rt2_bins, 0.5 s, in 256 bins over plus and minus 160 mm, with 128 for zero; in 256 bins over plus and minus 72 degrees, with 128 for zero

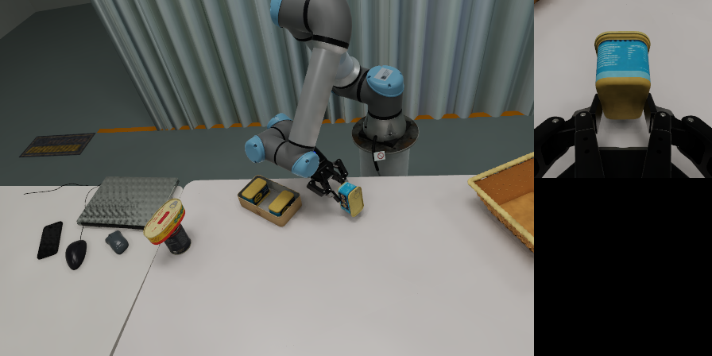R 392 74 69, 15 85 -50, 99 -17 1, 46. Camera 1020 538 954, -44 -56 -70, -63 75 -20

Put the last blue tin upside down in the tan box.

0 153 82 178 81 90 163 239
